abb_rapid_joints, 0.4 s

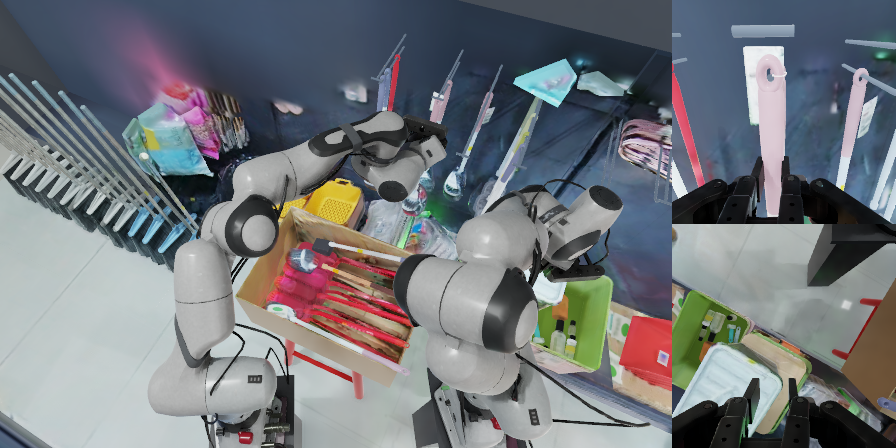R joints -87 -37 53 -158 34 126 116, 278 -522 935, -4 0 -100, 0 100 0, 30. L joints 0 52 -56 -82 138 149 -105, 699 -264 1087, 84 -46 -27, -48 -88 0, 19. Camera -154 39 1988, 51 0 -86, -5 -100 -2
T_ROB_R: MoveAbsJ [-86.8,-37.4,52.8,-157.9,34.4,126.0,116.1], vmax, fine, tool0;
T_ROB_R: g_MoveTo 29.9;
T_ROB_L: MoveAbsJ [0.3,51.8,-55.6,-82.3,137.7,149.2,-104.9], vmax, fine, tool0;
T_ROB_L: g_MoveTo 18.6;

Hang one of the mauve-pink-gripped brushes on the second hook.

T_ROB_L: MoveAbsJ [-0.9,53.7,-55.3,-79.7,137.6,149.7,-103.5], vmax, fine, tool0;
T_ROB_L: g_MoveTo 0.2;
